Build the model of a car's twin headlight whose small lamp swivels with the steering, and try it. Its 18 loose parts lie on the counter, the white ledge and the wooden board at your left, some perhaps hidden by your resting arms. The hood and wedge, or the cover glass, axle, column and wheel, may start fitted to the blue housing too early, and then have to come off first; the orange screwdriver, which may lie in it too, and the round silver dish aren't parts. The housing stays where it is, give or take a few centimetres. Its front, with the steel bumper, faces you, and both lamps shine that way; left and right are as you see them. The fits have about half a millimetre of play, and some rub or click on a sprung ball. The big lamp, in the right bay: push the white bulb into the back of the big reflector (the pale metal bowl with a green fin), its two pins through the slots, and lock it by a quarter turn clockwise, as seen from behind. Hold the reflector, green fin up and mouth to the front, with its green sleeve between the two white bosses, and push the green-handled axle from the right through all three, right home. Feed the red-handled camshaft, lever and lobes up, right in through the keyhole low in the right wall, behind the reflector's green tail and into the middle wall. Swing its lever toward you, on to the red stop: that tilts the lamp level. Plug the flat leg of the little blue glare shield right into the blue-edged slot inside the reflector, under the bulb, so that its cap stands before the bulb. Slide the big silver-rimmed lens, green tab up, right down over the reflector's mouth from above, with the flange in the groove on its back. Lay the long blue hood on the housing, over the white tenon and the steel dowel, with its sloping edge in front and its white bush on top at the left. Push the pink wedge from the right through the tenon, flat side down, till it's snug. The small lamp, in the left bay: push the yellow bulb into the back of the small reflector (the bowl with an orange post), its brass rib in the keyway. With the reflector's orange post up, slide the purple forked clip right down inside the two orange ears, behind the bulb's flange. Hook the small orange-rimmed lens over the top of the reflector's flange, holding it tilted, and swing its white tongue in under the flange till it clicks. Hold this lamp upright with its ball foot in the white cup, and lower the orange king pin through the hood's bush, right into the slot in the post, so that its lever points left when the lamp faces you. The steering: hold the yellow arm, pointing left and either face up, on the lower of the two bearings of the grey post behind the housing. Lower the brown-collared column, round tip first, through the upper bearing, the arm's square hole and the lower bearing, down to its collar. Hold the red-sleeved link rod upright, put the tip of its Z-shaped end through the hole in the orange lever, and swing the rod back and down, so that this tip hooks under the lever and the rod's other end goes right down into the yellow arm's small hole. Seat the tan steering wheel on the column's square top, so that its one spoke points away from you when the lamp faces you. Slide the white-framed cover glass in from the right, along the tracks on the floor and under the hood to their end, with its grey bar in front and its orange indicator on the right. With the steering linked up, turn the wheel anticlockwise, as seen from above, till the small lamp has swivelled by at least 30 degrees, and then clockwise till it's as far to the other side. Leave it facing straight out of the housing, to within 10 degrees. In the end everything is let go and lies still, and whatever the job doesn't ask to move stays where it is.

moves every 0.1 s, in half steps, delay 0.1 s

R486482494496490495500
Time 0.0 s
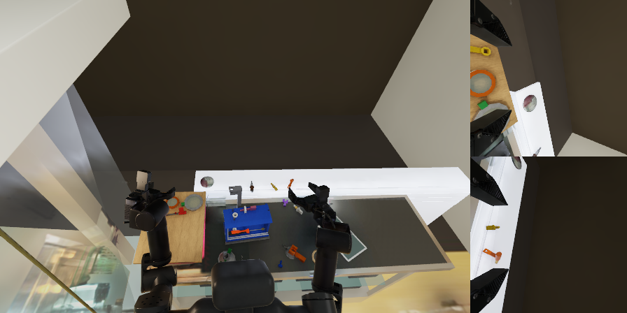C547 R580733425471526592595500530103e585755298 L419733421523556579596498473103e432744320

R471464486492478488500
R452454478489464478500
R440464472486452473500
R437478468485450471460
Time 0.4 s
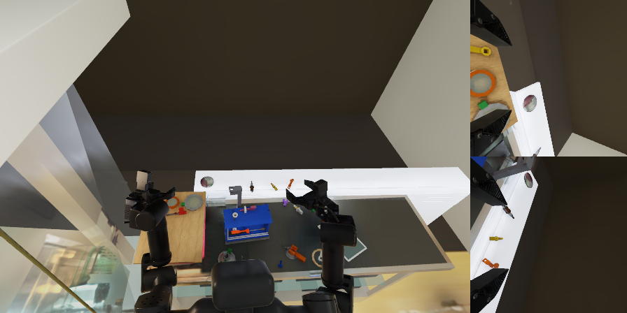C547 R571727421455536582587494550103e596747302 L419733421523556579596498473103e432744320

R441490469485450469460
R437496468485450469460
R439498470485450469460
R437504468483450471469
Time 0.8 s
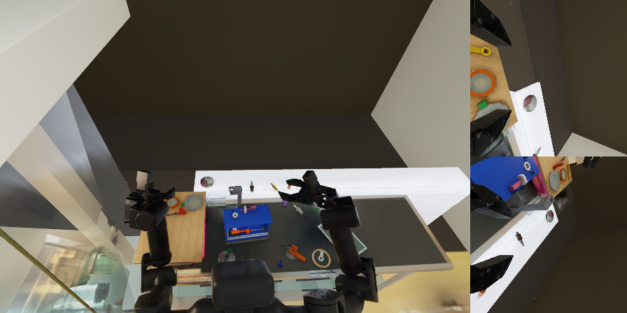C547 R557726413438556556559487579062e611730310 L419733421523556579596498473103e432744320

R439508470483450471479
R437512470485450469490
R438516472485450469500
R435524471485450471500
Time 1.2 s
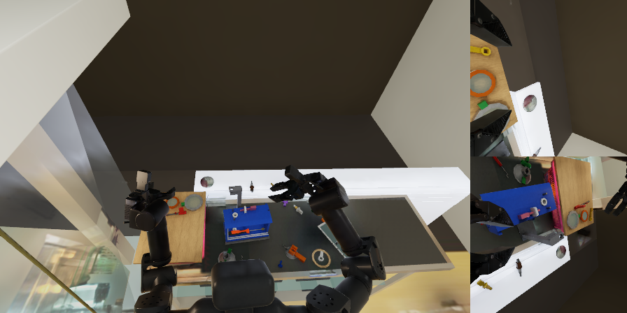C547 R544729405437574523523489597037e612715321 L419733421523556579596498473103e432744320

R433530471484450473500
R448538478488460479500
R463544486491472484500e473468531
R481528493495486491500e492476515
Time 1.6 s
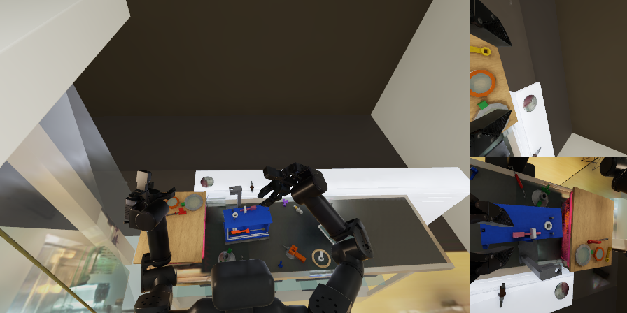C547 R532736399447585496490498599036e604708331 L419733421523556579596498473103e432744320

R498508501
hold
hold
hold
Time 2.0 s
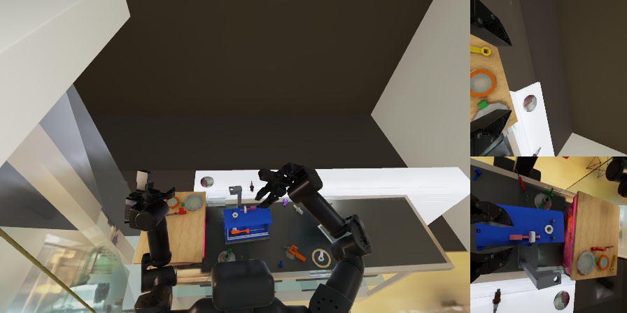C547 R531738399450586493486500599036e603705333 L419733421523556579596498473103e432744320

R494516502
R490528501
R489532497498500499500
R489526497e501492502
R489520499e502488501
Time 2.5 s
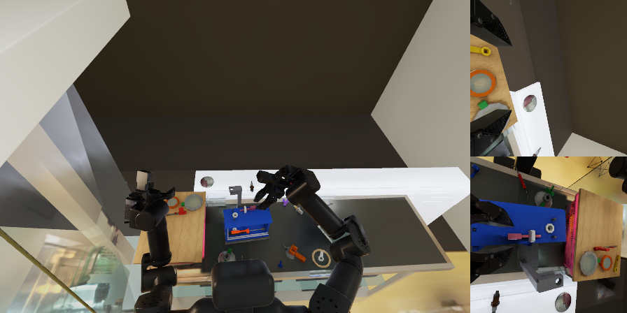C547 R529742399450586493486500599036e603706333 L419733421523556579596498473103e432744320

R498514501
R496512501
R496508499
R495512497
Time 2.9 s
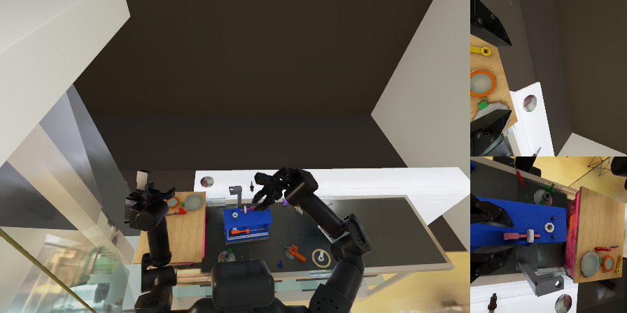C547 R527745399451587493486500599036e603705333 L419733421523556579596498473103e432744320

R493514498
R493512498e502492501
R495508497e504488501
hold
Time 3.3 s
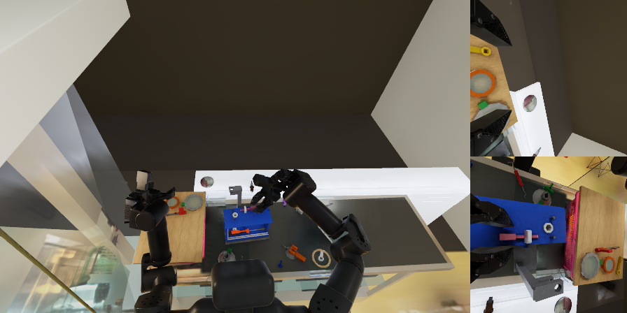C547 R526747399450586493486500599036e603705333 L419733421523556579596498473103e432744320

R502500501502500499464
R500500500502500499464
R500500500500500500474
R500502500500500500489
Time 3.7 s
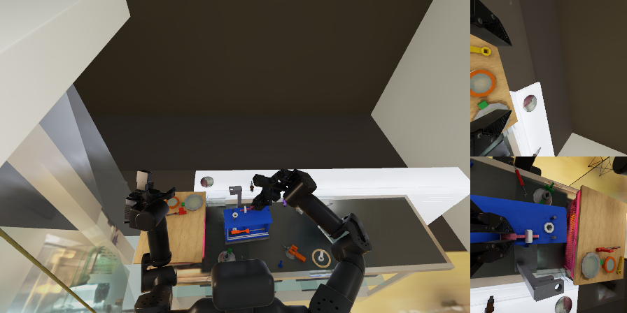C547 R526747399451587493486500599011e603705333 L419733421523556579596498473103e432744320

R500502500500500500489
R500500500500500500489
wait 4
R504500501
R509500502
R516500504
R520500503
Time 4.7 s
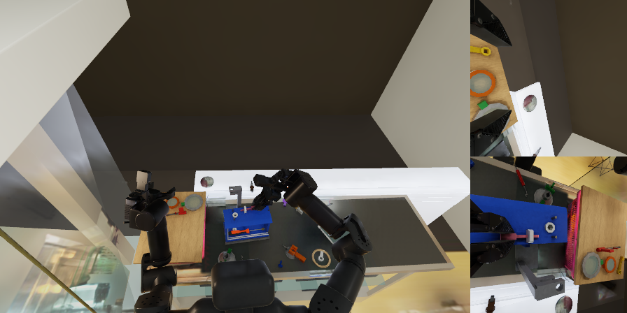C547 R527747399451587493486499599012e604704333 L419733421523556579596498473103e432744320

R539498505
R559498508
R552476508
R537454506
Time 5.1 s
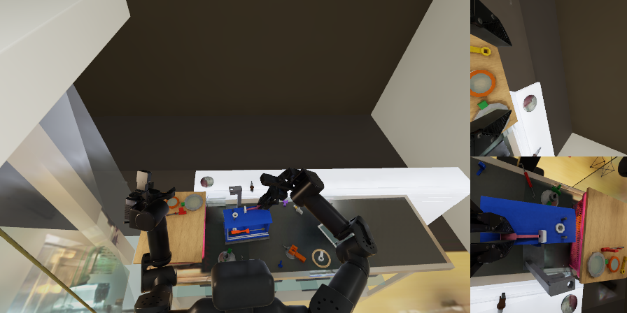C547 R535747400451587493486500599012e607703330 L419733421523556579596498473103e432744320

R518452476e529468483
R511464445502500499490e542472467
R516490406503492495490
R518506382505488494490
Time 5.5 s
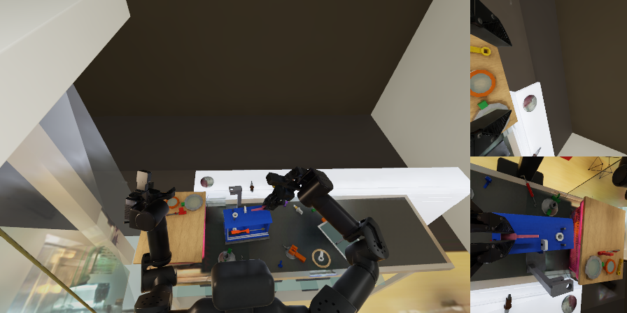C547 R539739392451587493485500599012e614699325 L419733421523556579596498473103e432744320

R523534377503486495490
R521552379503482495490
R520572388499480496490
R518582395497478497490
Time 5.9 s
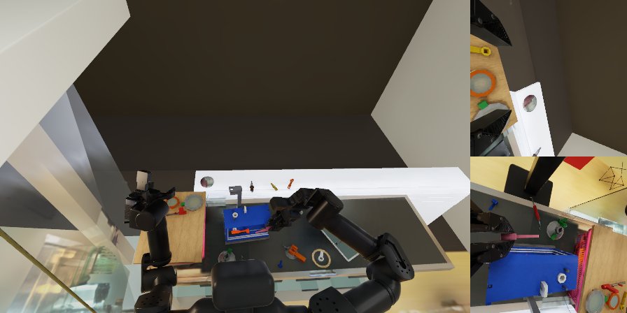C547 R543746369455589490474497596012e625698310 L419733421523556579596498473103e432744320

R515600408496478499490
R512610418495478504490
R507620452492478507490
R504626486490480507490
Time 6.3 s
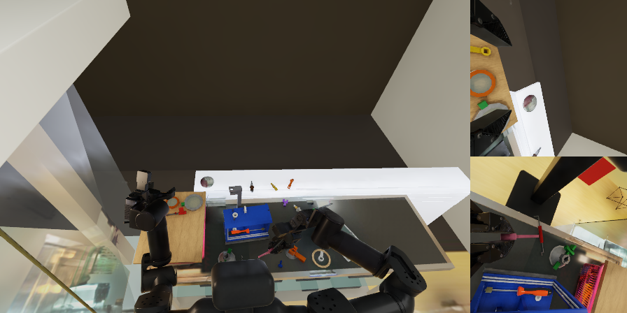C547 R545766353456588482458497591012e629700300 L419733421523556579596498473103e432744320

R499598525492490507490
R497566547493496504490e466560539
R497548534e474546524
R495546510
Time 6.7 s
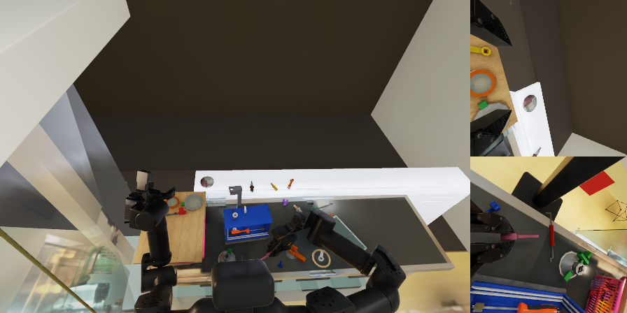C547 R545784358455586475451500587012e625710305 L419733421523556579596498473103e432744320

R498534499
R499524498
R500512500
R500508500
